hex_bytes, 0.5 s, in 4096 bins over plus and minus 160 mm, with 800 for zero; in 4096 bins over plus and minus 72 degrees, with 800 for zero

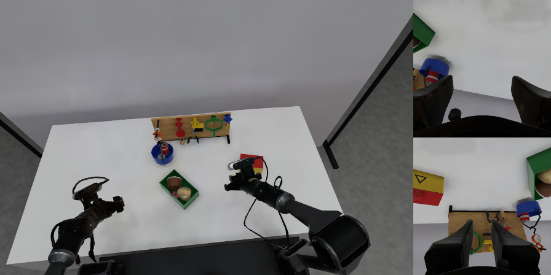R 90 858 391, -34 74 58, -92 -13 -38, 23. L -364 840 284, -3 82 57, -96 13 -24, 72. Camera 1042, -2 83 56, 100 2 0

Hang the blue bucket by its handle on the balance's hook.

9B143C45F8E47FD943C29800800800800800800472
